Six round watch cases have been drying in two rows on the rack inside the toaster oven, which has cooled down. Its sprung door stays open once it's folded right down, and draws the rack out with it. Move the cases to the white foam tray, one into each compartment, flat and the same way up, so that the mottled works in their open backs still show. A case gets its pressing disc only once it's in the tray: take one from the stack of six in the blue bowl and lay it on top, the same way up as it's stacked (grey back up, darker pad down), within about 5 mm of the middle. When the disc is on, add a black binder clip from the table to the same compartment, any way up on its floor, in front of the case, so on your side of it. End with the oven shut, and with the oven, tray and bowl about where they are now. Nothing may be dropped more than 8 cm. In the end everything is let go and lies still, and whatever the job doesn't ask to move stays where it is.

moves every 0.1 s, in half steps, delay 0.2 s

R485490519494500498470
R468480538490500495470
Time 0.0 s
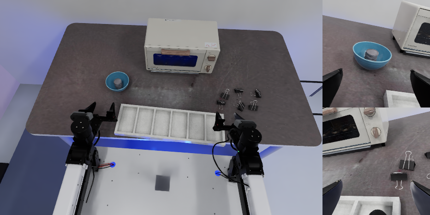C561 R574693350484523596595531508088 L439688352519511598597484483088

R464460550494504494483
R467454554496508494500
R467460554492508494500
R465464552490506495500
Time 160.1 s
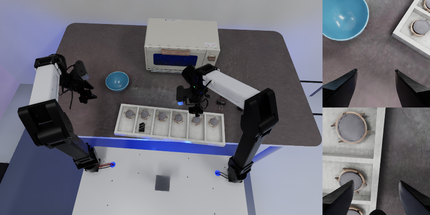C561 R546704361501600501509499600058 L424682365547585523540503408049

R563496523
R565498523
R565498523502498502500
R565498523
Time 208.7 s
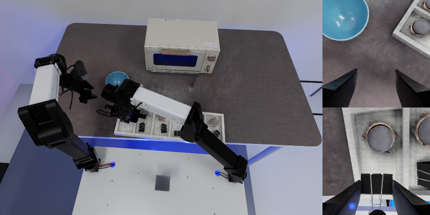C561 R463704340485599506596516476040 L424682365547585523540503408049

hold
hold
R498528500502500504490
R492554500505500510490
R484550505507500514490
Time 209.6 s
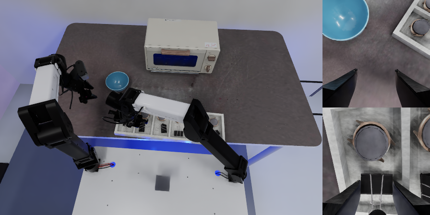C561 R464715339483598508595518476040 L424682365547585523540503408049

R486502507502500506512
R490480505502500504507
R496458500
R502442498500500500537
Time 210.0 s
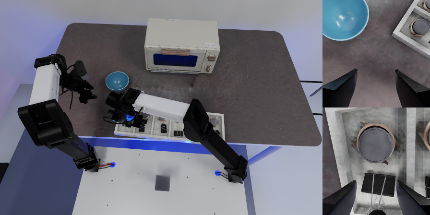C561 R462714340481598509595521476051 L424682365547585523540503408049

R506440496500500498537
R517444489500500498523
R529452483498500498505
R535450480
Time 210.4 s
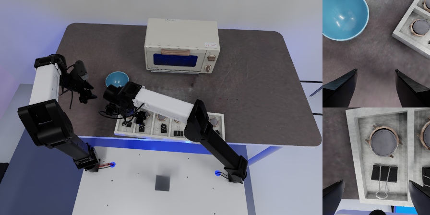C561 R462704341480598510595521476087 L424682365547585523540503408049

R533444480
R535446480
R535448478
R521468483
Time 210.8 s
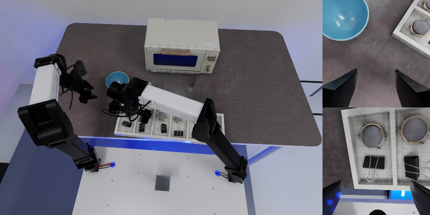C561 R469694338481598510595521475087 L424682365547585523540503408049

R507486490
R500498494
R500496496
R500494496
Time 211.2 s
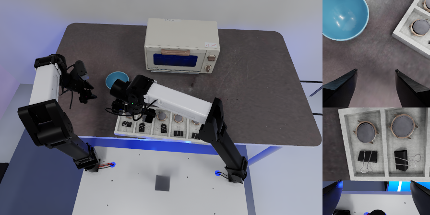C561 R472691336481598509595521475087 L424682365547585523540503408049

R500496496
R498496496
R498496498
hold
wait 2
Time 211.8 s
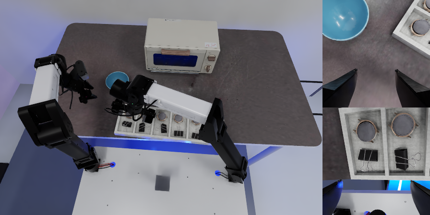C561 R472690335481598509595521476087 L424682365547585523540503408049

hold
hold
hold
hold
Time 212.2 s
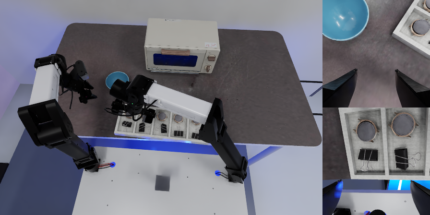C561 R472690335481598509595521476087 L424682365547585523540503408049

hold
hold
hold
hold
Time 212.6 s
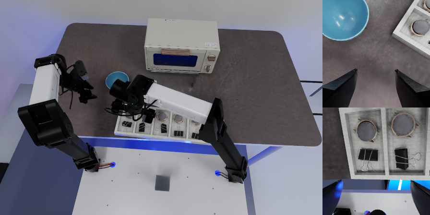C561 R472690335481598509595521476087 L424682365547585523540503408049

hold
hold
hold
hold
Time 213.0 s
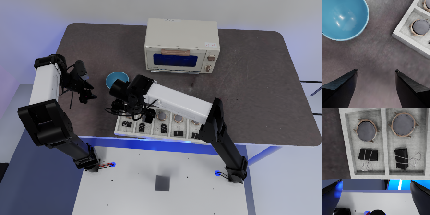C561 R472690335481598509595521476087 L424682365547585523540503408049

done
